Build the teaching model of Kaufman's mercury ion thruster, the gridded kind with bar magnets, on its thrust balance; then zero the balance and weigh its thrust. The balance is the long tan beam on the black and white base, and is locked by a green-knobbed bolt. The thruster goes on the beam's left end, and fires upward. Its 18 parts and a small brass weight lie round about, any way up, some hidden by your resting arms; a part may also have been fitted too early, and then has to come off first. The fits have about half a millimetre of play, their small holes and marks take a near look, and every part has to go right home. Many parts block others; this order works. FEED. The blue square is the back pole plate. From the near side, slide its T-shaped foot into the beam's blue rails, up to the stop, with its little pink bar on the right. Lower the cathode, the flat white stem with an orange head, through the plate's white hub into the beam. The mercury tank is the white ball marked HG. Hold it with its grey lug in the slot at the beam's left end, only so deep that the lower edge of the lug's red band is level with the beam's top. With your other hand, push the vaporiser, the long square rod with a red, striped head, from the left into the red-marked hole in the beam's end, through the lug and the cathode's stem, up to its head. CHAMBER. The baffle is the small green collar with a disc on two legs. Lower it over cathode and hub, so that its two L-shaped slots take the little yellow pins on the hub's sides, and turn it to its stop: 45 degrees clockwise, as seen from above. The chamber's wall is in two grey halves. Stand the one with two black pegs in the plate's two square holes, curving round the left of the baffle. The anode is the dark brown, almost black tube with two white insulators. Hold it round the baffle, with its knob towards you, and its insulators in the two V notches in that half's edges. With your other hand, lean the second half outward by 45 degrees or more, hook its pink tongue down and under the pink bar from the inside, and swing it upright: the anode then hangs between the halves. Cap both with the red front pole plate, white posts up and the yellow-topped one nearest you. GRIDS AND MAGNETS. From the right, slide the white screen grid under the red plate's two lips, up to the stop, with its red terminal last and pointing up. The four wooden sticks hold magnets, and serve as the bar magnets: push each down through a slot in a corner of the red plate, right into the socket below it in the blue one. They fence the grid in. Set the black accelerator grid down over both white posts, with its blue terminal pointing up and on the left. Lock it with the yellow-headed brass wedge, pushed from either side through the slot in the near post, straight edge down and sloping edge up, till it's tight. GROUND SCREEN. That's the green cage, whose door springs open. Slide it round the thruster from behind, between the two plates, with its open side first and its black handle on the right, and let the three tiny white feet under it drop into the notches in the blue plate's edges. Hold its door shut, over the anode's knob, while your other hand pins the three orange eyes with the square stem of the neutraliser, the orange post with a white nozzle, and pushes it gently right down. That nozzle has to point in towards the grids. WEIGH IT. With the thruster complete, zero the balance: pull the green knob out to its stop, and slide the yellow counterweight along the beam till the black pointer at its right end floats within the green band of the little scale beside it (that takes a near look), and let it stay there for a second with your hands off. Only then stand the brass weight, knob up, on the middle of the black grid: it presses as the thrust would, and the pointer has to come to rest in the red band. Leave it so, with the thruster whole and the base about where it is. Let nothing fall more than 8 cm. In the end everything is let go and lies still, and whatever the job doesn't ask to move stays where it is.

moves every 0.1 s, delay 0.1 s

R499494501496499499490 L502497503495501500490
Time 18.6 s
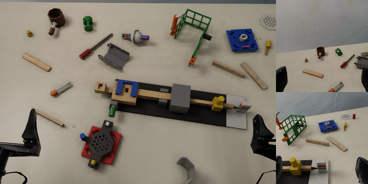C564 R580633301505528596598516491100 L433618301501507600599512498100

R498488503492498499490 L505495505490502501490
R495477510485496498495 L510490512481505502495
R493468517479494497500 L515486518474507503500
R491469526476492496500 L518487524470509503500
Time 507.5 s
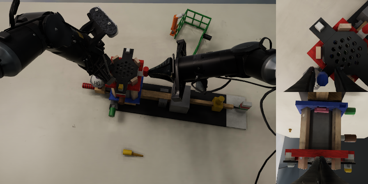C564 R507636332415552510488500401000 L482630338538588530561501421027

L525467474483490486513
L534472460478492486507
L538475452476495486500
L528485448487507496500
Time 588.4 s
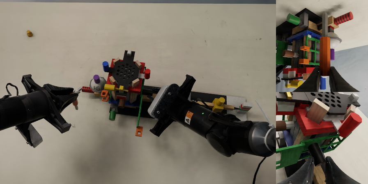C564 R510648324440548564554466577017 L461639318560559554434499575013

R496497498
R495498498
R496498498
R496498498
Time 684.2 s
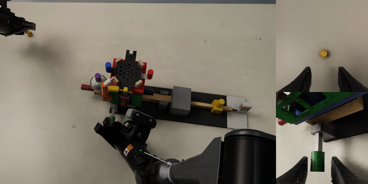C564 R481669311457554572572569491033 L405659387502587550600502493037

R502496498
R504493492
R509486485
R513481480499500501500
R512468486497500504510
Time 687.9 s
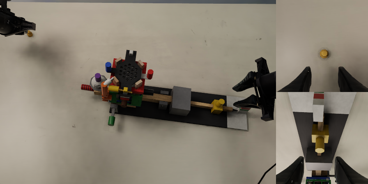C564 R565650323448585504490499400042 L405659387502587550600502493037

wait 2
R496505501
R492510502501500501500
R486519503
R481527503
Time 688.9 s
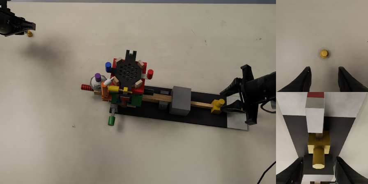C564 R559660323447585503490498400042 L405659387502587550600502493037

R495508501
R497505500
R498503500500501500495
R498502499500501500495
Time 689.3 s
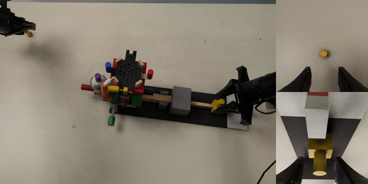C564 R557662324447585504490499400042 L405659387502587550600502493037

R498502499500501500490
R498502500500501500490
R499501500500501500492
hold
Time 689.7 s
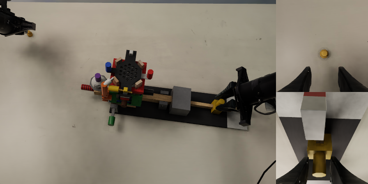C564 R557662324447585504489498401029 L405659387502587550600502494037

hold
hold
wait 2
R500500500500500500495
R500500500500500500495
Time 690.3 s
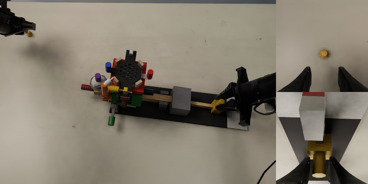C564 R557663323447585504489498401025 L405659387502587550600502494037

R500500500500500500490
R500500500500500500490
R500500500500500500491
R500500500500500500492
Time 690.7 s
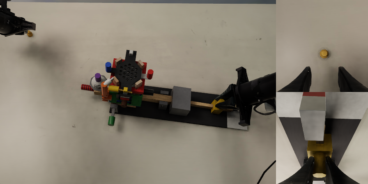C564 R557663324447585505489498401016 L405659387502587550600502494037

R500500500500500500495
R500500500500500500495
R500500500500500500505
hold
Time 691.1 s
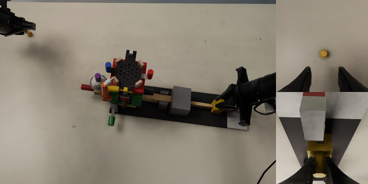C564 R557663324447585505489498401016 L405659387502587550600502494037

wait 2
R498499500
R497499500500499499500
R493498501
R490497501500500498500
R488496502
R488495502499500498500
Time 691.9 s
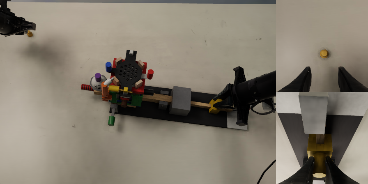C564 R555663324448585505489499401016 L405659387502587550600502494037

R488495502499500497500
R489495502
R491495502
R494496501
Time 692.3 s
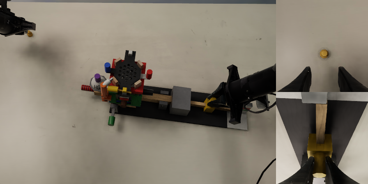C564 R551662324450586504489499401016 L405659387502587550600502494037

R496497501
R498497500
R499497500500500499540
R500497500500500499540
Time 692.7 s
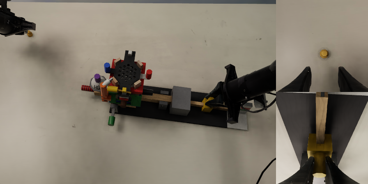C564 R549662324450587504489498401022 L405659387502587550600502494037

R501497501500500499531
R502497501501499499511
R501497501
R500497502
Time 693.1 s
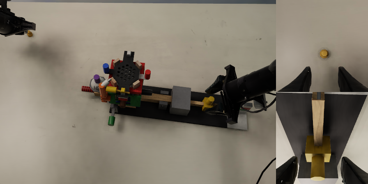C564 R549662324451587503489498401059 L405659387502587550600502494037

R500498502
hold
hold
hold
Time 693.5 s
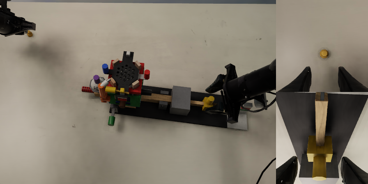C564 R550661325451587504489499401059 L405659387502587550600502494037

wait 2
R503495499 L502504504
R506490499 L504509508
R510482498500501500500 L504518514
R515477498499503500500 L504525519
R514477499499510503500 L504525520
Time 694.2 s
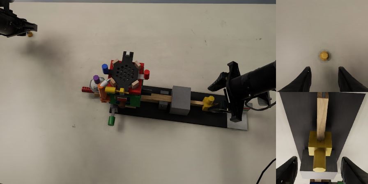C564 R551657324451587504490499401059 L405663389502587549600501493037

R511478501498516506500 L503523518
R507483504498526510500 L502516514
R503488505496534514500 L502509511
R504492507496540516500 L502503507
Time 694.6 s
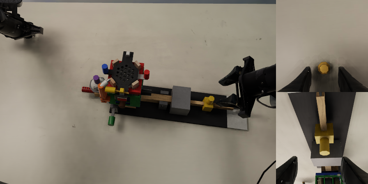C564 R555650325448584513472498404059 L405671393502587549600501493037

R509494510496543516500 L502499506
R514495510496543516500 L501498504501500500483
R518496509495544516500 L501498504501500500483
R521498507494544516500 L501498503501500501472
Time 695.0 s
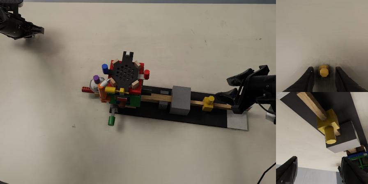C564 R557647328444576533435485425059 L405672394502587549600501493025

R524500505494544516500 L501498503501500501479
R527503502494542516500 L501499503501500500491
R529504499494541516500 L501499502501500500491
R525505497495534514500 L500499501501500500491
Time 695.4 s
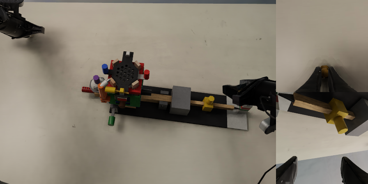C564 R564646330452570553413469462059 L406672395502587549600501493010

R521505497495527511500
R513504498497517506500
R508504498498510503500
R505504498498506502500
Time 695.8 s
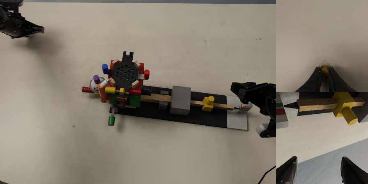C564 R569646330460568562410459486059 L405671395502587550600502494010

R504504498498504502500
R503504498498503501500
R503504498499503501500
R503504498
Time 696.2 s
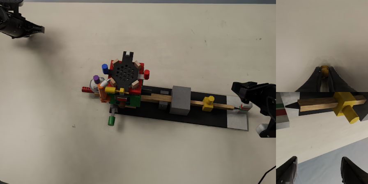C564 R570646330461568562410458489059 L406671395502587550600501494010

R502503499
hold
hold
hold
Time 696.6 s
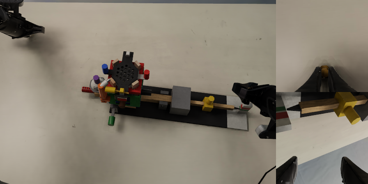C564 R570647329461568563410457491059 L406672395502587550600501494010

hold
L500494500
L500489500
L501479500
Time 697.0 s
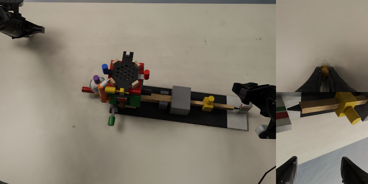C564 R570647329462568563410458491059 L406671395502587550600501494010

L502469500
L511461499500502501491
L521458499501504501491
L537459495500508500491
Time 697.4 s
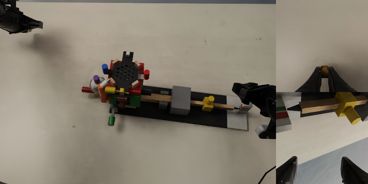C564 R570647329462568563410458491059 L408664394503587549600501492010

L549461492500510500491
L555463488500511500491
L557466484499511500491
L556468479498511500491
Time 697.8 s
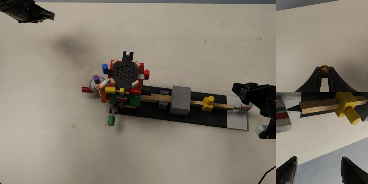C564 R570647329462568563410457491059 L424650393509586550598501481010

L554470476498511500491
L552470473499511500491
L551470471499511500491
L550471468499512500491
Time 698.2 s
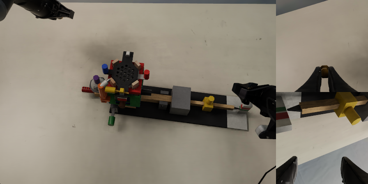C564 R570647329462568563410457491059 L443640386516586548594501467010

L549471465498512500491
L548475461498512501491
L548479458498512501491
L546484455499513501491
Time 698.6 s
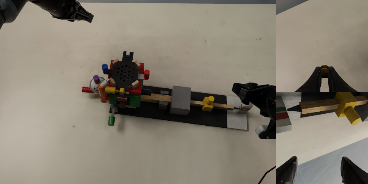C564 R570647329462568563410457491059 L461630375523586545588500453010

L544487453499513500491
L541489450499514500491
L540490449499514500491
L538490446499514500491
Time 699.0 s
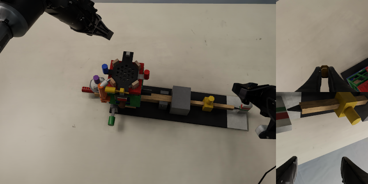C564 R570647329462568563410457491059 L476626360530587540580500440010

L536491444500515500491
L530495446500514500491
L526498449500513500491
L518506465500509499491
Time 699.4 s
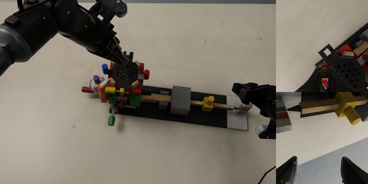C564 R570647329462568563410457491059 L489624341536587533569499427010

L511513478500506499491
L506515491
L503513497
L502506501
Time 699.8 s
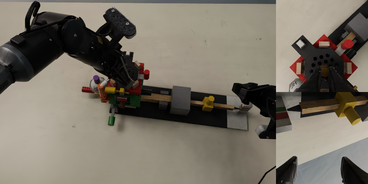C564 R570647329462568563410457491059 L492628333538588530563498423010

L502501502
L502499502
hold
hold
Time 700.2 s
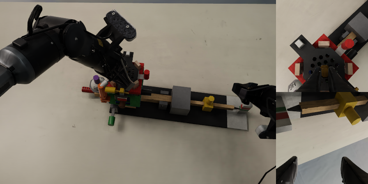C564 R570647329462568563410457491059 L492629333539587530563499423010

hold
L501501501
L501503501
L500507501
L499510501500499501491
L497510501499499500491
L497510501499500499491
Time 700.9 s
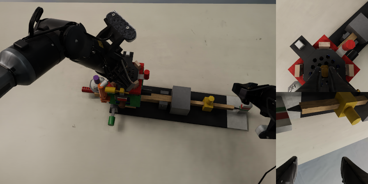C564 R570647329462568563410457491059 L493630333539587531563499423010

L496508501
L496507502499500498491
L496505502
L497504502
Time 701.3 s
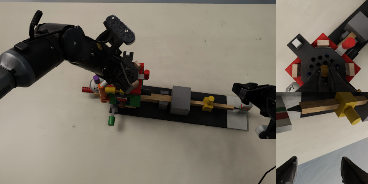C564 R570647329462568563410457491059 L492632333541586530562498422010

L497503502500499500520
L497502502500499501520
L497502502499499501514
L497502501
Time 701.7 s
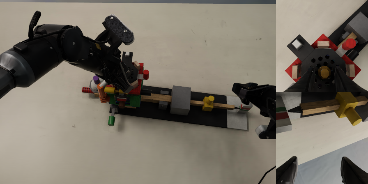C564 R570647329462568563410457491059 L492632333542586531562497422028

L497502501
L498502501
L499502500
hold
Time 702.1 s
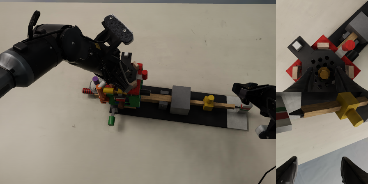C564 R570647329462568563410457491059 L492632333541586531563497422029

hold
hold
hold
L499496500
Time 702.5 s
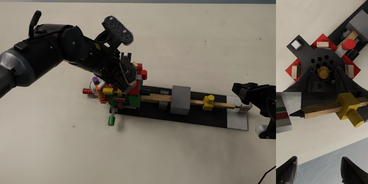C564 R570647329462568563410457491059 L492633333541586530563497422029

L497493498
L494486496
L491478494
L488469492
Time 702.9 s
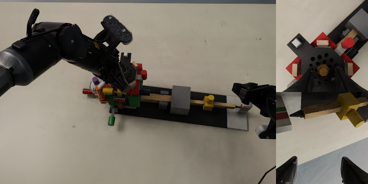C564 R570647329462568563410457491059 L491631332540587529563497422029

L487464491
L488468491
L491473492
L494484495
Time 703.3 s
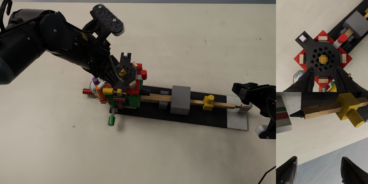C564 R570647329462568563410457491059 L487622330540587529563497422029

L497491497
L499495498
L499495499
L499495499
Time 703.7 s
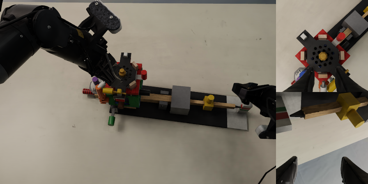C564 R570647329462568563410457491059 L486620329540587529563497422029

L499495499
L500496499
L500497499
hold
hold
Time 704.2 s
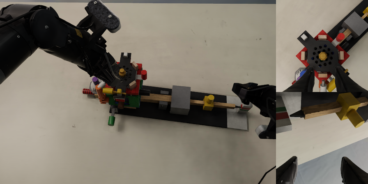C564 R570647329462568563410457491059 L486618329541586530563497422029

hold
hold
hold
hold
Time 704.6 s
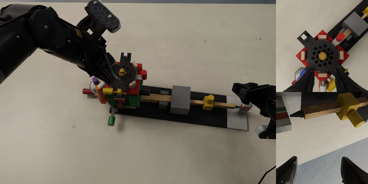C564 R570647329462568563410457491059 L486618329541586530563497422029

hold
hold
hold
hold
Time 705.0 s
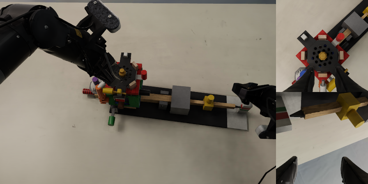C564 R570647329462568563410457491059 L486618329541586530563497422029

hold
hold
hold
hold
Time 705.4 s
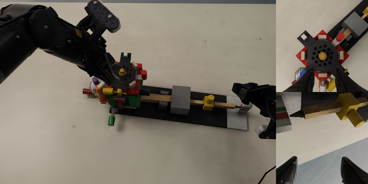C564 R570647329462568563410457491059 L486618329541586530563497422029

done
